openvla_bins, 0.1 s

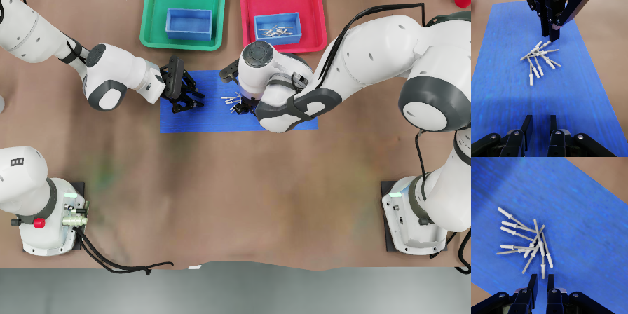R 54 -151 1297, 1 23 97, 80 -59 13, 16. L -111 -176 1316, 70 23 67, -11 97 -22, 24. Camera 1257, -1 -23 -97

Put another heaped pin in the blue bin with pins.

128 128 129 128 128 128 47 128 128 128 128 128 128 71
